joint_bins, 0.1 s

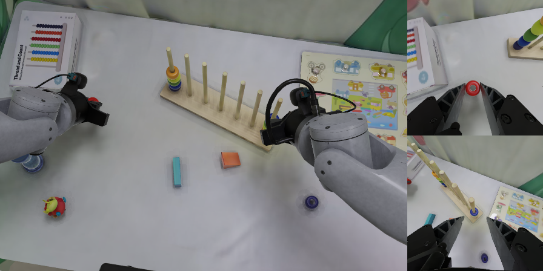R joints -22 -21 7 -127 115 40 -47, 397 -145 198, 46 21 -86, 41 -91 0, 43. L joints 2 -23 40 -109 -104 16 27, 412 257 62, 47 -11 -87, -23 -97 0, 28. Camera 81 -39 1092, 28 4 -96, 16 -99 0

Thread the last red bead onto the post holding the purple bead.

124 133 125 125 120 124 133 142 122 130 127 124 129 137 125 0
